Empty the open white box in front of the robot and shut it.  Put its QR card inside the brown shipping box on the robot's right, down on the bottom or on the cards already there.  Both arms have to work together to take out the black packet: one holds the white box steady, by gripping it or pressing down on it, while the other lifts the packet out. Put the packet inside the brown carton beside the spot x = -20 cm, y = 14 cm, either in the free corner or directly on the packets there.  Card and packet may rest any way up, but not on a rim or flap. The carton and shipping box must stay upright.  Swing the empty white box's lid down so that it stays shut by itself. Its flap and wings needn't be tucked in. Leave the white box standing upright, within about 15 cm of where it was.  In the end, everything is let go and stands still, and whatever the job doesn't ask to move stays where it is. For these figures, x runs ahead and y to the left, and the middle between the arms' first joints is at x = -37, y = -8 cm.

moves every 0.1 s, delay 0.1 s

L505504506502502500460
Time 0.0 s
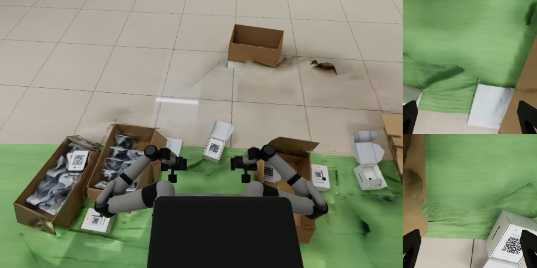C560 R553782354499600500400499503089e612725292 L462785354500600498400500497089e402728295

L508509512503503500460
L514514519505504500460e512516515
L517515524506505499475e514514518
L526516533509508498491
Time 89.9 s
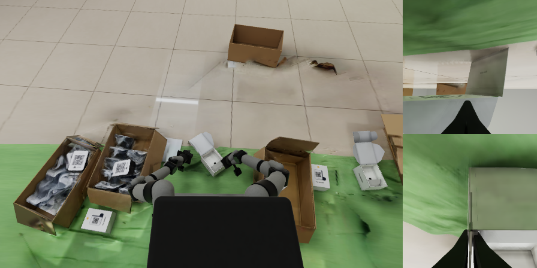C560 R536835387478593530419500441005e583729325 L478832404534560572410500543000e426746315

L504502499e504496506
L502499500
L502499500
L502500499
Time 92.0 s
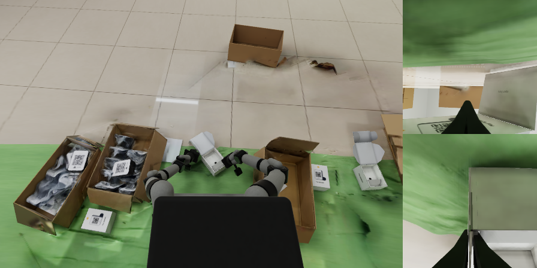C560 R537835388479593531419501442004e581726327 L489839409536560572410502544000e441747324

R496500499 L497467510502501501500
R498501498 L497466507500503502500
R498501498 L497466505499503502500e486467508
R498501497 L501464500499503501500e487464507
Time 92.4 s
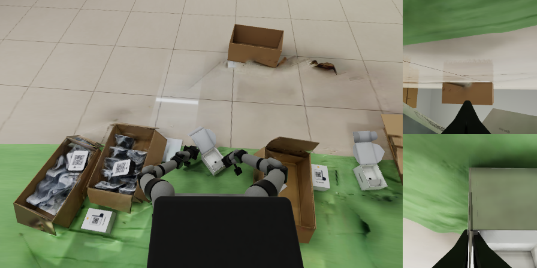C560 R537835388479593531418501442004e581726327 L489829410537561570411501546000e436738326

R500501498 L505461499500504501500
L510462496500507502500
L512467491499510502500
L517474485498511502500
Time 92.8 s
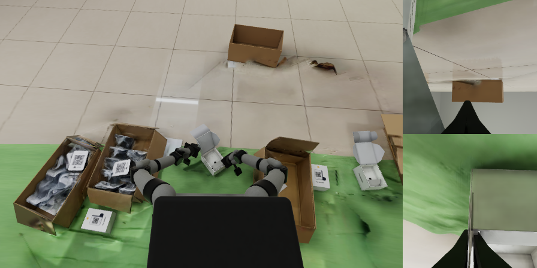C560 R536835388479593531419501442005e581726327 L492816407541563566415500553000e431726328

L519478481497511502500
L521484479497511501500
L520488479497510501500
R500500500500500501516 L516495481498507502500
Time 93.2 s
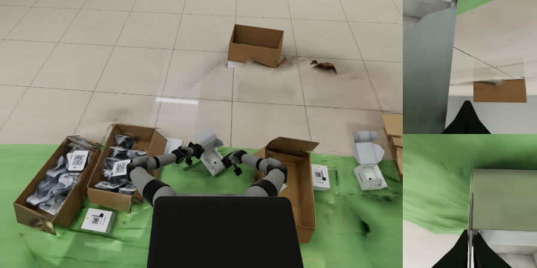C560 R536835388479593530419501441005e581725327 L500809400548566558423500564000e429719328

R500500500500500500516 L513497485499504502500
R502494500500501500512e501492501 L508498490499502501500
R503487500 L504501491
R505475500 L503503491499502502500
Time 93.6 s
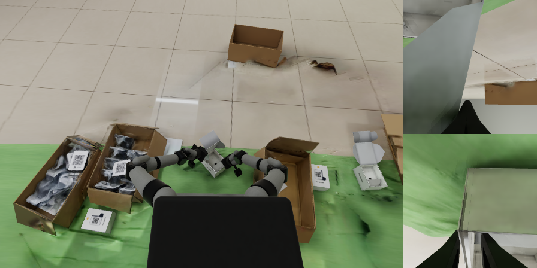C560 R536835385478593529419499441019e581724327 L506807394551567554426501568000e429717328

R507467501 L503504491499502502500e503496502
R524467492 L505507490498502502500
R537468483 L509507490499502501500
R541471480 L510512489499503501500
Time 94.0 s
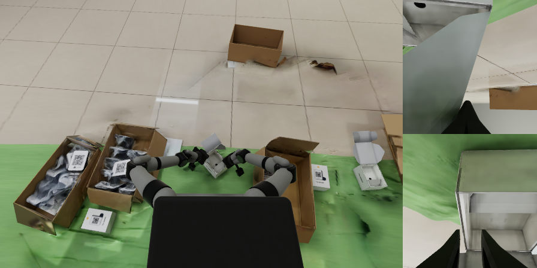C560 R539823381477593529420498440019e588715324 L507809390551569552428500570000e430717329

R538471484 L510520484498503502500
R524475492 L511525484498502502500
R513480496 L510526485
R505488500 L506526489499501502500
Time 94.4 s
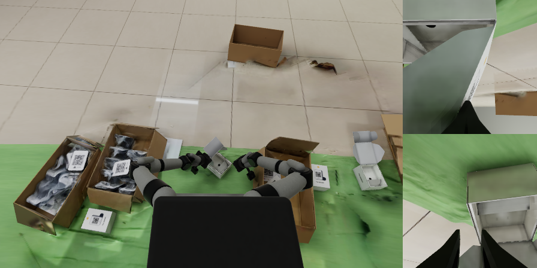C560 R552815374479593530419501442019e596704316 L511816385551571549430501571000e433721329

R499494501 L504527491
R499497502 L503523495499500502500
R499497502 L502519497e512508504
R499497502 L501510499e509502504
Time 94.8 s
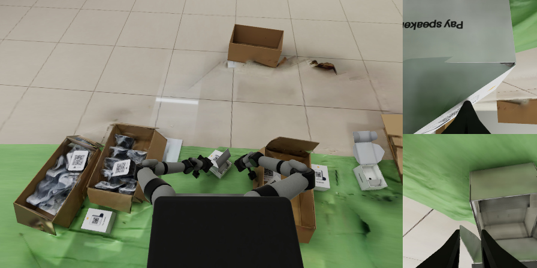C560 R553813374479593530419501442019e597702315 L513826382549572548430500571000e436727329

R499497502 L500503500
R499497502 L500498503
R499498501 L499499503
L499499502
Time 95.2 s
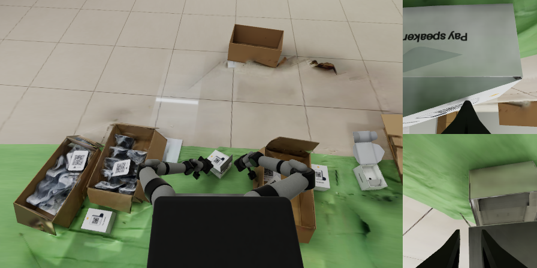C560 R553813374479593530419500442019e597702315 L513828381549573548430500572000e438728330

L500499502
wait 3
L500502500
L499504500
L500504500
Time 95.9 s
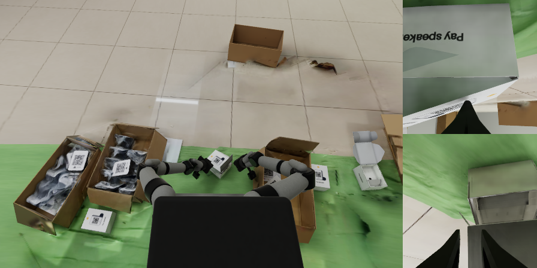C560 R552813374479593530419500442019e597702315 L513828382548573548430499571000e438728330

L501505499
L502505498499501499500
L502504499e506499503
L502504500e507499503
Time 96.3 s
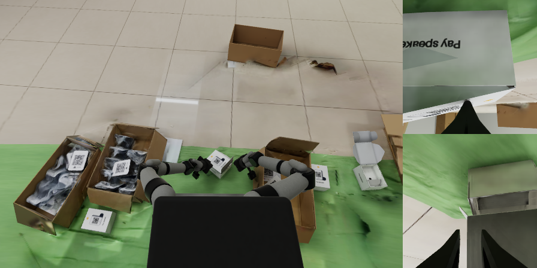C560 R552813374479593530419500442019e597702315 L512830382548573548430500571000e439728330

L502504498
L502503498
L500505497499501500500
L501506497
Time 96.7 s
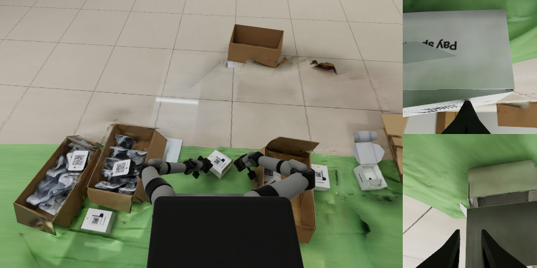C560 R552813374479593530419500442019e597702315 L512831383548573549430499571000e441728331

L501506497
L501506497
L500500500500500500500
L500500500
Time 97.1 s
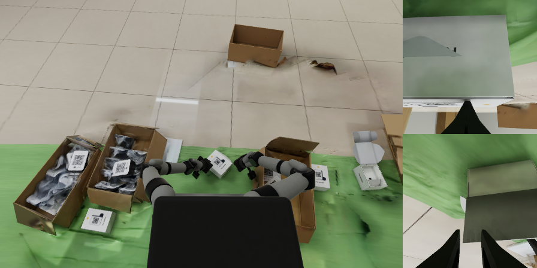C560 R552813374479593530419500442019e597702315 L512832383549573548430500571000e441729331

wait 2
L496492497
L492483495
L475476486
L459476476
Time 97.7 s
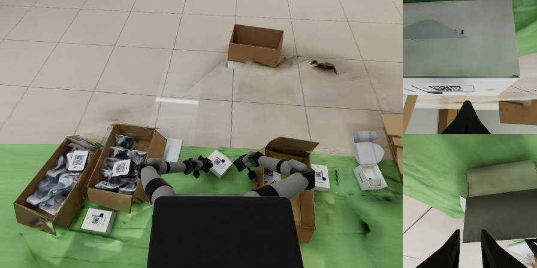C560 R552813374479593530419500442019e597702315 L513826382551572548431501572000e438725331

L457482477
L465484484
L477486489
L484490489
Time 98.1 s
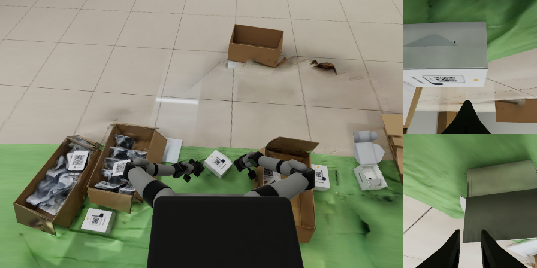C560 R552813374479593530419500442019e597702315 L499820373549573547430500572000e428715326

L488494493
L491496495
L496497497
L498498498
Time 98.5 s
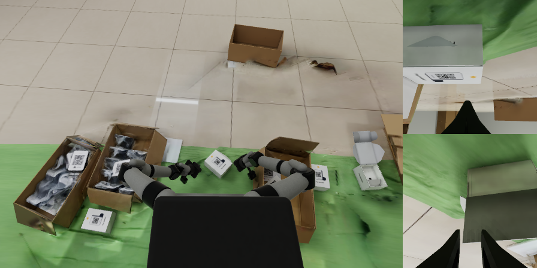C560 R552813374479593530419500442019e597702315 L495817371549573548430500571000e425712324

L499499498
L499500498
L499500498
L499500498
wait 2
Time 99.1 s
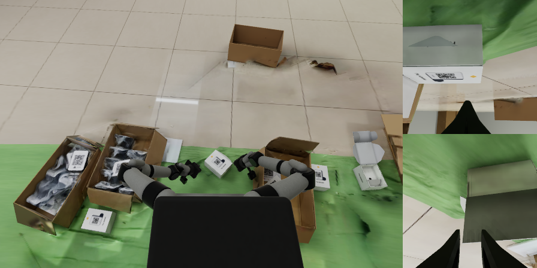C560 R552813374479593530419500442019e597702315 L495817371549573548430500571000e424711324

hold
hold
hold
hold
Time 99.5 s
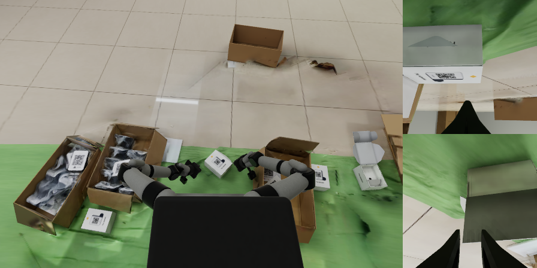C560 R552813374479593530419500442019e597702315 L494817371549573548430500571000e424711324

hold
hold
hold
hold
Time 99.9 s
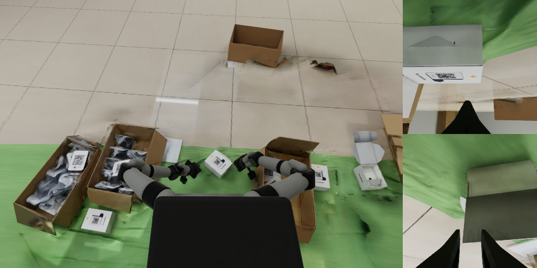C560 R552813374479593530419500442019e597702315 L494817370549573548430500571000e424711324

hold
hold
hold
hold
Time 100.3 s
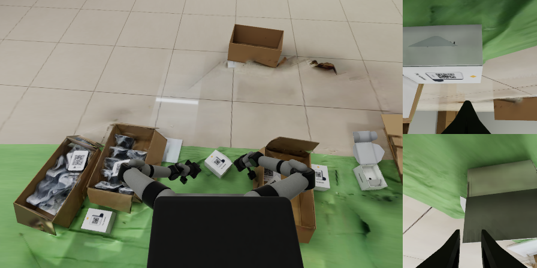C560 R552813374479593530419500442019e597702315 L494817371549573548430500571000e424711324

done
